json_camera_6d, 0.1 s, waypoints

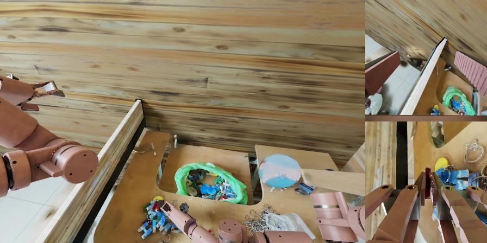R -83 330 687, -61 -4 79, 47 78 41, 8. L -410 -64 540, 0 0 100, 88 -47 0, 81. Base. Camera 743, 0 -79 -61
{"right": {"position": [-0.083, 0.330, 0.687], "rotation": [0.633, -0.623, 0.460, 0.473, 0.782, 0.407], "gripper": 0.008}, "left": {"position": [-0.410, -0.064, 0.540], "rotation": [-0.472, -0.882, 0.004, 0.882, -0.472, 0.000], "gripper": 0.081}, "base": [0.000, 0.000, 0.000]}

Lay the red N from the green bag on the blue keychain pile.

{"right": {"position": [-0.082, 0.339, 0.691], "rotation": [0.636, -0.620, 0.459, 0.474, 0.784, 0.402], "gripper": 0.001}, "left": {"position": [-0.411, -0.064, 0.540], "rotation": [-0.473, -0.881, 0.003, 0.881, -0.473, 0.000], "gripper": 0.081}, "base": [0.000, 0.000, 0.000]}
